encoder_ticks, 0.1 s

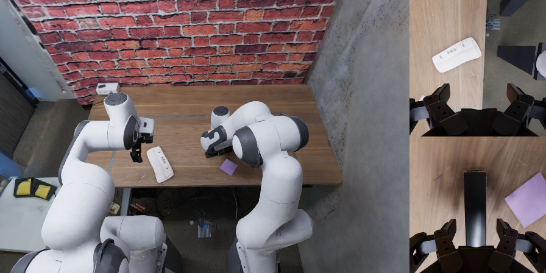R joints 8 22 8 -133 -7 154 52, 495 -102 48, -1 0 -100, -97 -25 1, 61. L joints 0 -40 -1 -153 -1 113 44, 334 244 321, 0 0 -100, -100 -2 0, 85. Camera -170 -22 1188, 55 0 -84, -3 -100 -1
2139,2298,2140,532,1970,3805,2638,61,2052,1593,2036,309,2038,3332,2547,85

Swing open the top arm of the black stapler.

2142,2309,2137,534,1965,3815,2643,61,2052,1593,2036,309,2038,3332,2547,85
